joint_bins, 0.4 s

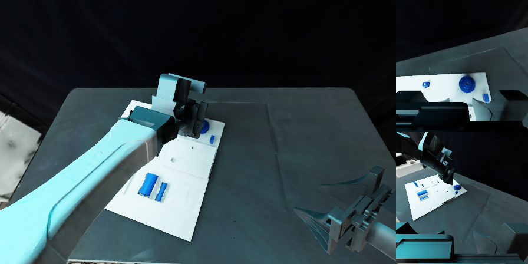R joints -6 61 47 -26 -34 -25, 298 -198 161, 69 49 -53, 58 -81 0, 73. L joints -19 125 102 -23 -1 1, 526 69 72, 65 -22 -72, -33 -94 -1, 58. Camera 238 19 530, 51 4 -86, 3 -100 -3

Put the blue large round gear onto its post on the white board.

128 128 128 128 128 128 253 127 130 124 132 127 128 199
